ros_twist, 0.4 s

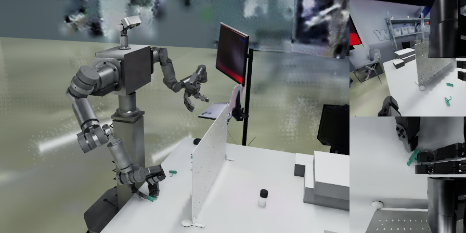R 255 -286 17, 41 -27 -87, -66 -74 -8, 25, tips -109 -52 141, -107 -76 139, -85 -94 140, -51 -80 42, -35 -101 42. L 338 444 340, 92 0 -39, 14 -94 32, 168, tips -105 4 160, -204 187 112, -182 211 113, -47 84 41, -29 104 40. Camera 898 -1679 1015, -32 88 -34, 94 34 0

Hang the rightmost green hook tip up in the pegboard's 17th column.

right_twist: {linear: {x: -0.002, y: 0.001, z: -0.009}, angular: {x: 0.01, y: 0.00, z: 0.00}}
right_gripper: {position: 0.014}
right_thumb: {thumb_x: -0.001, thumb_y: -0.005, thumb_z: -0.005}
right_index: {index_x: 0.012, index_y: 0.013, index_z: -0.010}
right_middle: {middle_x: 0.016, middle_y: 0.018, middle_z: -0.012}
right_ring: {ring_x: 0.000, ring_y: 0.000, ring_z: 0.000}
right_little: {little_x: 0.000, little_y: 0.000, little_z: 0.000}
left_twist: {linear: {x: 0.000, y: 0.000, z: 0.000}, angular: {x: 0.00, y: 0.00, z: 0.00}}
left_gripper: {position: 0.168}
left_thumb: {thumb_x: 0.000, thumb_y: 0.000, thumb_z: 0.000}
left_index: {index_x: 0.000, index_y: 0.000, index_z: 0.000}
left_middle: {middle_x: 0.000, middle_y: 0.000, middle_z: 0.000}
left_ring: {ring_x: 0.000, ring_y: 0.000, ring_z: 0.000}
left_little: {little_x: 0.000, little_y: 0.000, little_z: 0.000}
